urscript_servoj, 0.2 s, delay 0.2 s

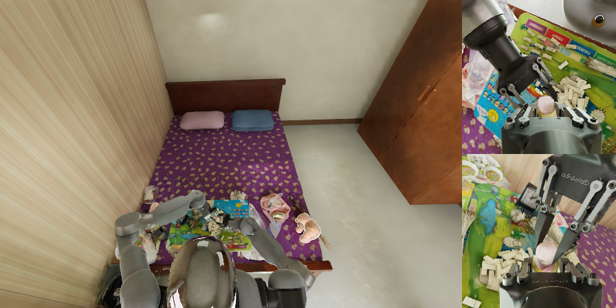R joints -51 66 -12 84 -17 -7 -31, 520 38 349, 49 68 -54, 85 -24 47, 43. L joints -4 -55 67 -83 11 -11 55, 498 31 385, 4 -33 -94, -43 85 -31, 32. Camera -95 -66 1607, 70 -2 -72, -6 -100 -3
servoj([-0.8821, 1.1599, -0.2138, 1.4734, -0.2889, -0.1294, -0.5384]) # right
rq_move(148) # right
servoj([-0.0734, -0.9634, 1.1649, -1.4489, 0.1959, -0.2006, 0.9596]) # left
rq_move(174) # left

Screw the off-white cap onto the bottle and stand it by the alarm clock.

servoj([-0.8857, 1.1572, -0.2116, 1.4703, -0.2916, -0.1409, -0.5337]) # right
rq_move(89) # right
servoj([-0.0735, -0.9619, 1.1635, -1.4503, 0.1941, -0.2006, 0.9635]) # left
rq_move(255) # left
